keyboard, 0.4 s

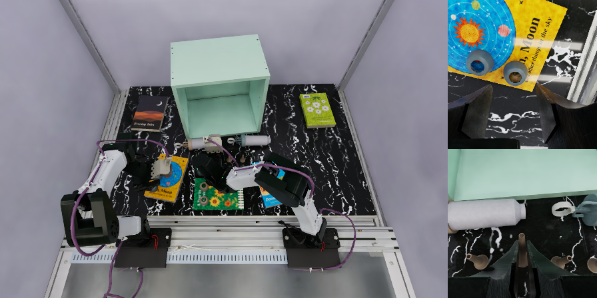R -57 885 513, -1 28 96, 100 -3 2, 9. L -311 879 368, 37 93 3, 10 -1 -99, 54. Camera 957, -2 86 51, 100 2 0

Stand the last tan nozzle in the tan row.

R> a4 f24 s1 i1 x9 L> f30 s2
